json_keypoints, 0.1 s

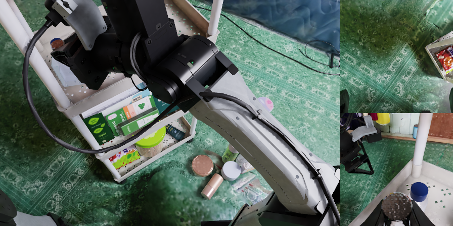R 271 134 632, 38 88 -30, 92 -40 -2, 22. L 269 395 489, 46 -1 -89, 2 -100 2, 98. Camera -35 -34 945, 49 -2 -87, -4 -100 0
{"right": {"points": [225.7, 28.8, 668.4, 251.3, 142.3, 632.3, 290.1, 125.4, 631.5]}, "left": {"points": [214.5, 396.3, 595.5, 270.5, 336.2, 490.0, 268.5, 454.2, 487.8]}}

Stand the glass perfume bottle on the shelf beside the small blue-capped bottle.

{"right": {"points": [226.3, 29.3, 666.5, 254.1, 141.6, 629.6, 288.1, 126.8, 628.8]}, "left": {"points": [214.4, 396.3, 595.7, 270.5, 336.1, 490.2, 268.5, 454.2, 488.0]}}
